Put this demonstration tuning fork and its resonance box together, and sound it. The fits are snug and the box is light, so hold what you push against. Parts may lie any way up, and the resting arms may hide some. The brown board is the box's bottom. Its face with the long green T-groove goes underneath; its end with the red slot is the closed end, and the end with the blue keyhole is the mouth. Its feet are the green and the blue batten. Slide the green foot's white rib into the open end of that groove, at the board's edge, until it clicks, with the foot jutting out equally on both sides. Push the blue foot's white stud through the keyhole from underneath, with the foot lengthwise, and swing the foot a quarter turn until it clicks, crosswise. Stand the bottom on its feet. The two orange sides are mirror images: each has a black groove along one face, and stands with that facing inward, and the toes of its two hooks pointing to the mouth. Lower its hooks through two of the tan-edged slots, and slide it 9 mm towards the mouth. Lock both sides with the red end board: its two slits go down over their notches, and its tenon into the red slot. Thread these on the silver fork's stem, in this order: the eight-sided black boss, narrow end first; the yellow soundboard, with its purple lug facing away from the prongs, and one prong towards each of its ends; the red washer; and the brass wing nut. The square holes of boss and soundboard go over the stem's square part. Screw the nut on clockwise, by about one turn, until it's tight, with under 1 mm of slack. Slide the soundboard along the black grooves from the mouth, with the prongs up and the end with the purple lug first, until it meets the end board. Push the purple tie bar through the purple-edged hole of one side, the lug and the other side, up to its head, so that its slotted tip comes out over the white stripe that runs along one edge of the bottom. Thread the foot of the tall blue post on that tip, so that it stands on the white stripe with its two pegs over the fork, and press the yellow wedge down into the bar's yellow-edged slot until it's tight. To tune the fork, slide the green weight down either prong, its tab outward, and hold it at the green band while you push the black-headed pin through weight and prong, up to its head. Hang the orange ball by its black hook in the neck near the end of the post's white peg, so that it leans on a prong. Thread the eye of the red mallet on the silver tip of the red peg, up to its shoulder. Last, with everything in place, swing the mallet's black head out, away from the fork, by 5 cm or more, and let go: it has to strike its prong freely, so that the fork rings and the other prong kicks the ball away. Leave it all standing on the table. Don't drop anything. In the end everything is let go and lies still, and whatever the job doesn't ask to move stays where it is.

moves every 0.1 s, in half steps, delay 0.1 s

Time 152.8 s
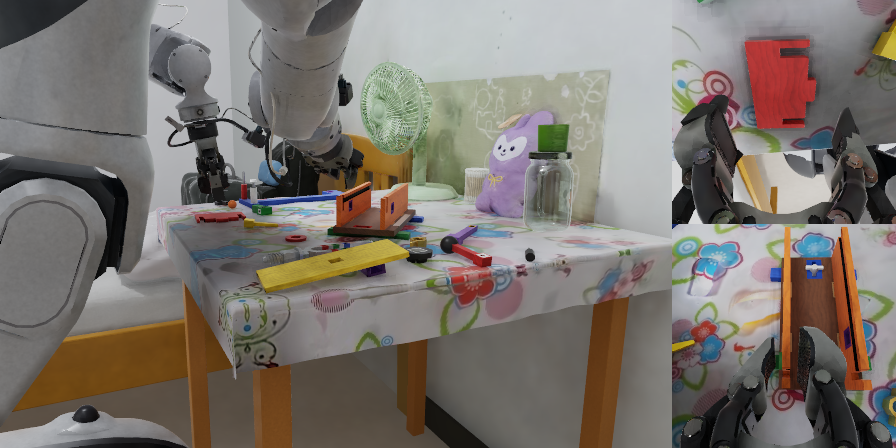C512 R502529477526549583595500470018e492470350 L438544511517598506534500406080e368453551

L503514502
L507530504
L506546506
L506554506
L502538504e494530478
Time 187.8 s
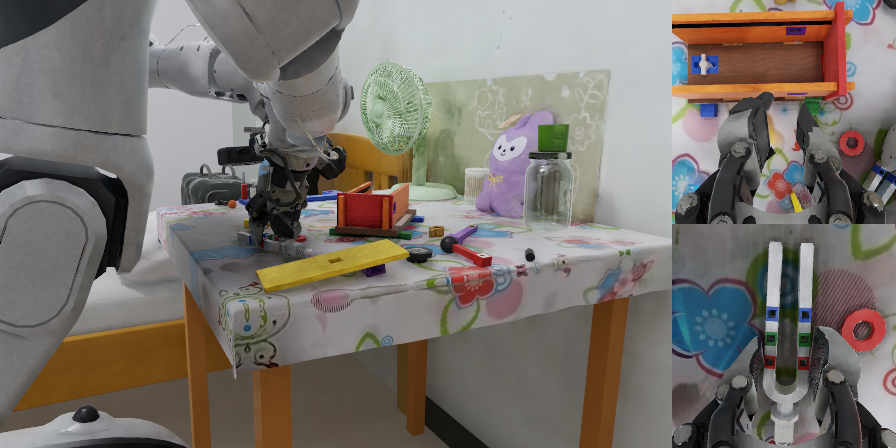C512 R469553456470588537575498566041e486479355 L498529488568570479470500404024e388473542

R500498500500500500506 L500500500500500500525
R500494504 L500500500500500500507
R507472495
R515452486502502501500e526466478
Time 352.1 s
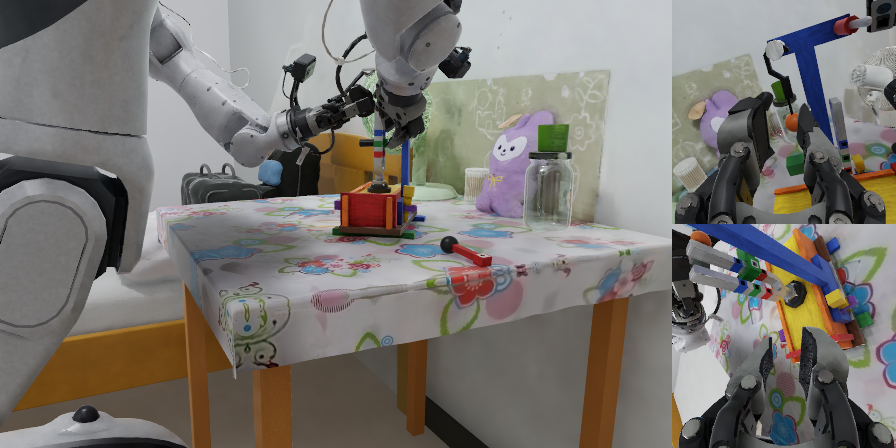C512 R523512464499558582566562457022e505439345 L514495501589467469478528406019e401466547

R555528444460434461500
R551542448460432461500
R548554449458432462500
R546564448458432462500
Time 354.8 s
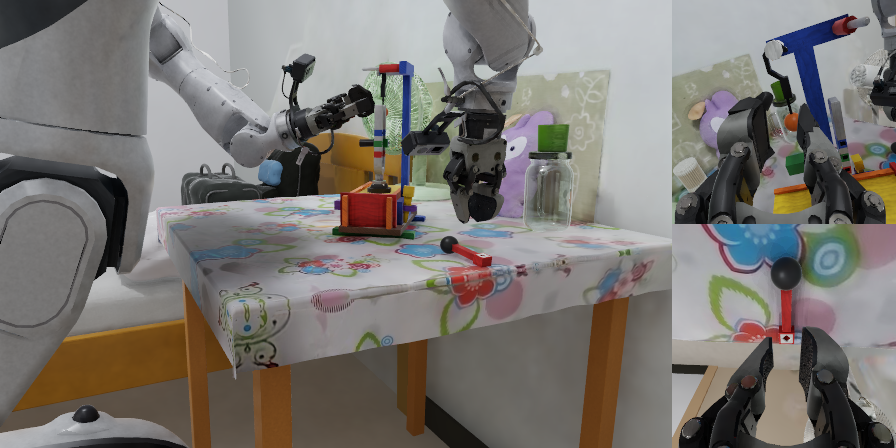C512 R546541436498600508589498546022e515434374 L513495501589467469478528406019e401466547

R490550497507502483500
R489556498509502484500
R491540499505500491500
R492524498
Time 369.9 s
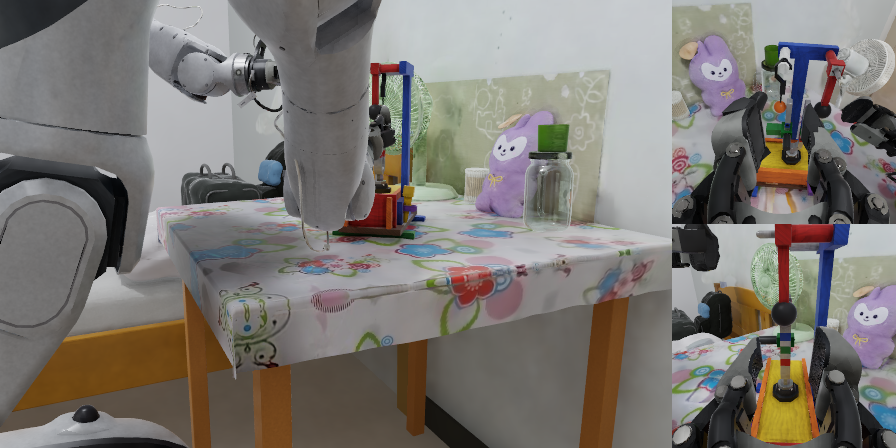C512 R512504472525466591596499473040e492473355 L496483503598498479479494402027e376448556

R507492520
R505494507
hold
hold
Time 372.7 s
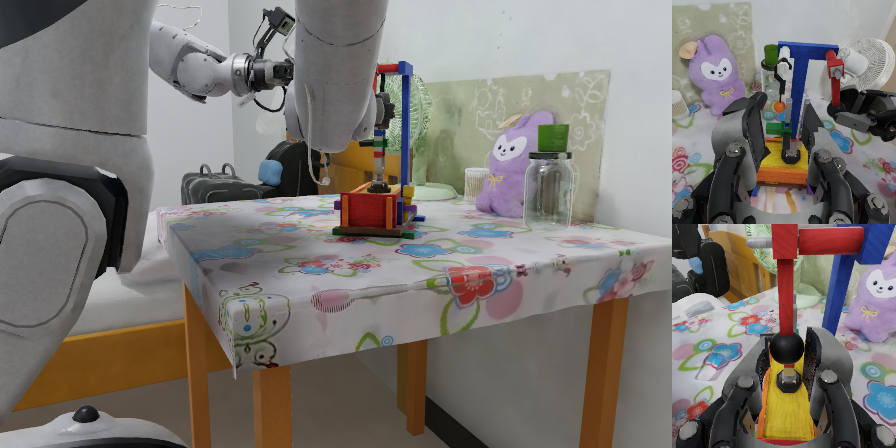C512 R513500478526504596597500474028e498460348 L496483503598498479479494402027e376448556

R494478462445502515500
R497474466446502513500
R496470470447500511500
R497466477452500511500
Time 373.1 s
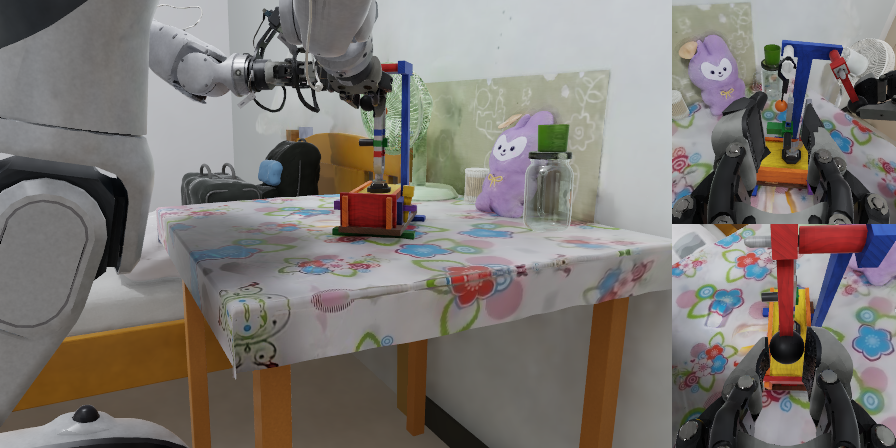C512 R511498472524541588596501473028e499448341 L496483503598498479479494402027e376448556

R500464484455500511500
R500470496472500505500
R502476504488498500500
R499492502
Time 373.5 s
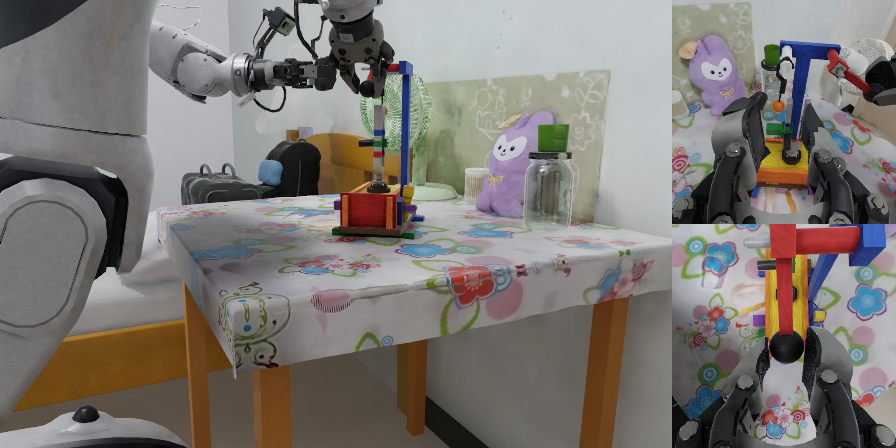C512 R511494468520569570596500473028e504440345 L496483503598498479479494402027e376448556

R502494504
R502496504
R501496503
R501498503
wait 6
R501498503501500498533
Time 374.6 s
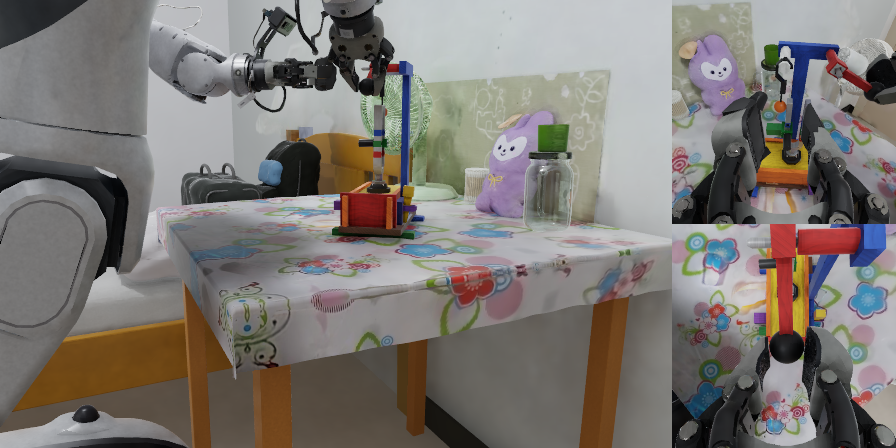C512 R511493468519570569596500473028e505440346 L496483503598498479479494402027e376448556

R501498503500500500533
R498496496500500500522
R498494492500500500505
R491472467
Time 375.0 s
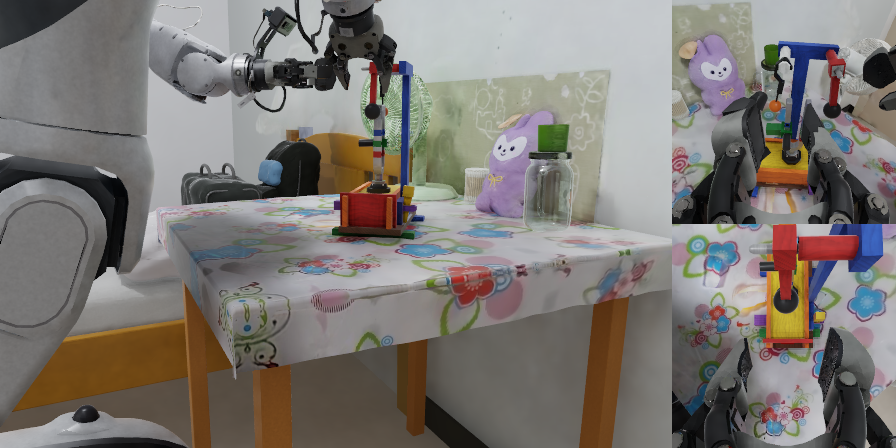C512 R510492468519569569597499474059e504439345 L496483503598498479479494402027e376448556

R487452446
R492450447
R496460456
R498480476
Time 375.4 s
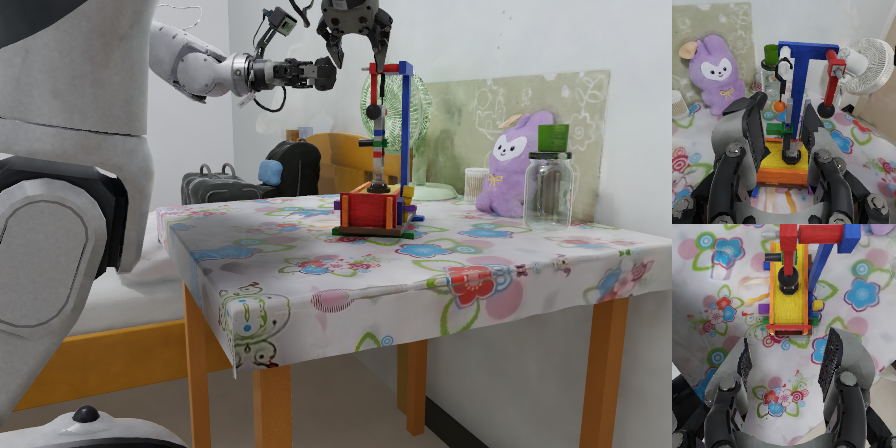C512 R508484460519569570597499474059e500436338 L496483503598498479479494402027e376448556

R502494489
R500502496
R498502496
R498502496
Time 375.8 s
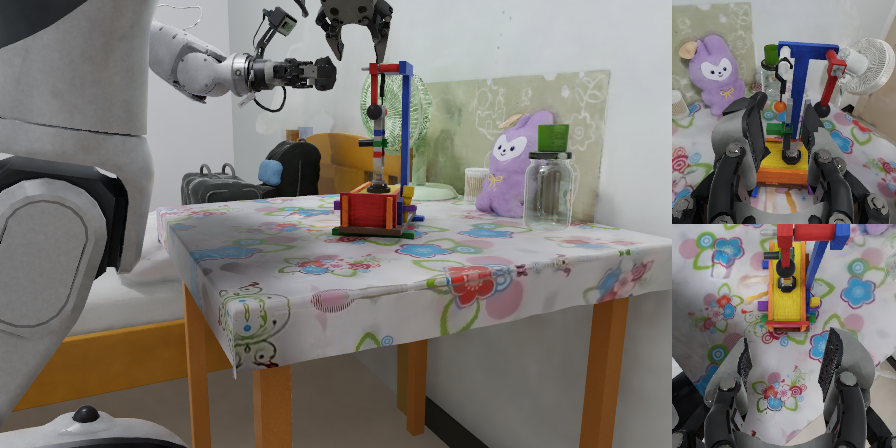C512 R508482458520569570596499474059e498435335 L496483503598498479479494402027e376448556

R499502497
R500502496
R500502496
R500502496
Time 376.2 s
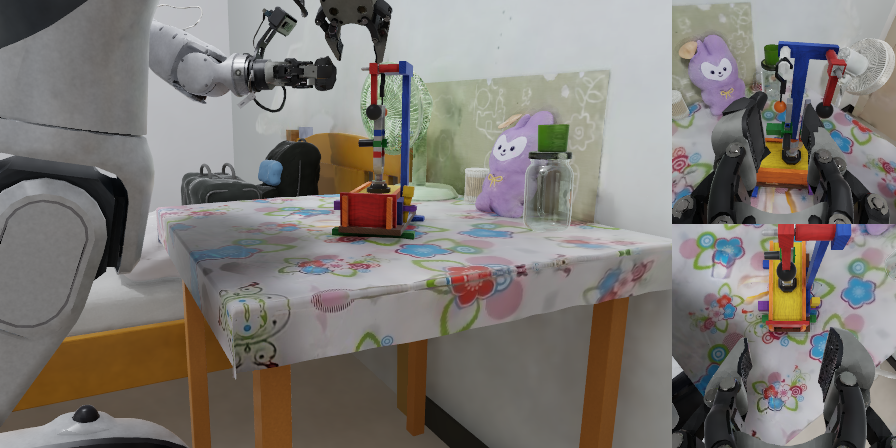C512 R508482458520569570597499474059e498434335 L496483503598498479479494402027e376448556

R499502497
hold
hold
hold
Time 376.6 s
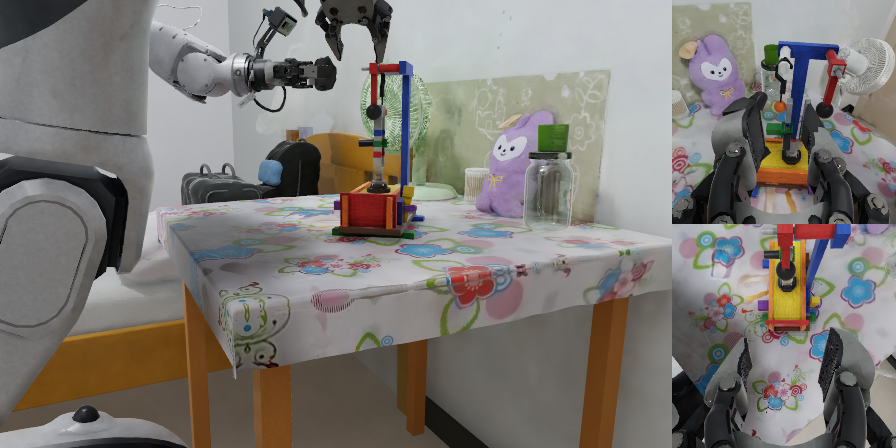C512 R508482458520569569596499474059e498434335 L496483503598498479479494402027e376448556

hold
hold
hold
hold
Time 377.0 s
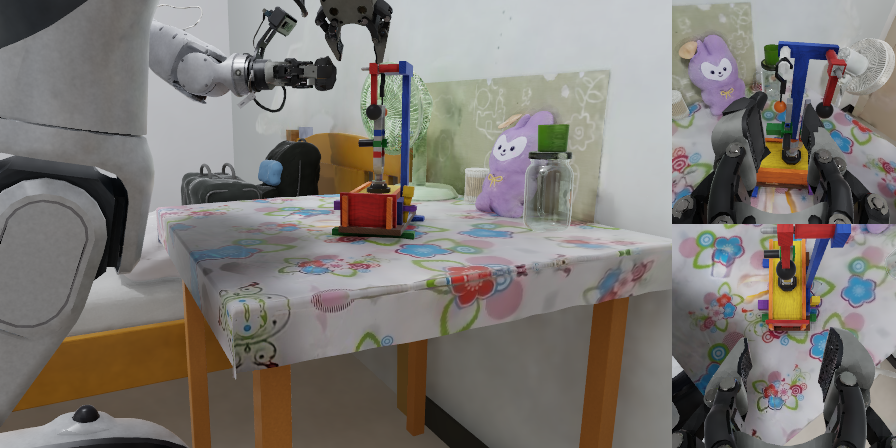C512 R508482458519569569596499474059e498434335 L496483503598498479479494402027e376448556

done
